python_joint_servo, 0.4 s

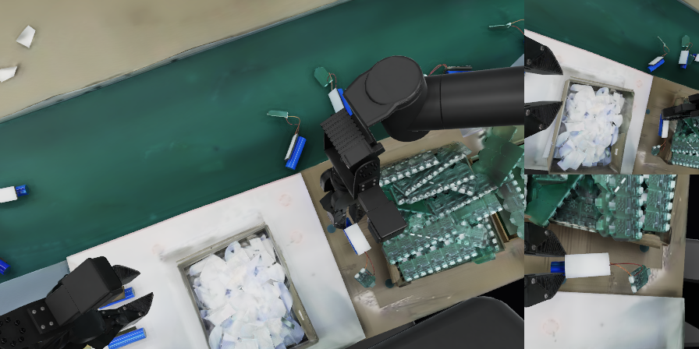R joints -79 -37 107 -96 11 -34 72, 284 -97 72, -30 -3 -95, -9 100 0, 20. L joints 32 62 38 -154 13 60 -78, 271 253 262, 13 -49 -86, -96 -26 0, 33. Camera 192 94 1030, 22 -8 -97, -33 -94 0
right.servo_j([-1.380, -0.645, 1.873, -1.682, 0.192, -0.590, 1.250])
right.gripper.move(0.020)
left.servo_j([0.556, 1.080, 0.672, -2.695, 0.231, 1.052, -1.359])
left.gripper.move(0.033)

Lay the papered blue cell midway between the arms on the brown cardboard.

right.servo_j([-1.322, -0.696, 1.881, -1.823, 0.265, -0.486, 1.241])
right.gripper.move(0.007)
